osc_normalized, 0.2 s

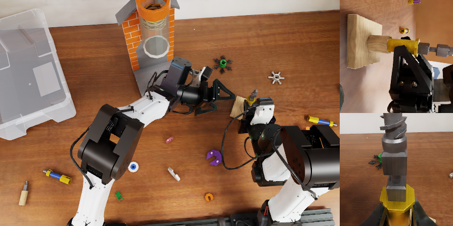R 359 -252 76, 97 2 -24, 2 -100 -1, 22. L 361 -163 94, -13 -93 -33, -6 -33 94, 99. Camera 23 29 893, 37 -3 -93, -8 -100 0

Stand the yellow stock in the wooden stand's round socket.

[-0.001, 0.000, -0.003, 0.000, 0.000, 0.000, -0.06, 0.000, 0.000, 0.000, 0.000, 0.000, 0.000, -0.99]
